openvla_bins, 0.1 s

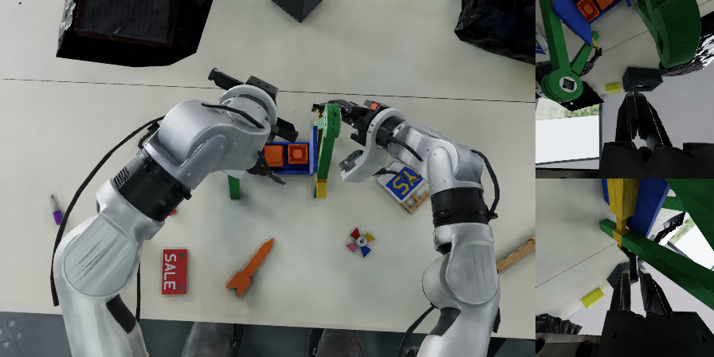R 109 -112 778, -57 -44 70, -76 -6 -65, 11. L -8 -113 656, 15 -43 89, -90 -42 -5, 0. Camera 834, 0 -24 -97

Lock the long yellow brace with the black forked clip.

129 128 125 128 127 128 0 128 128 128 128 128 128 0
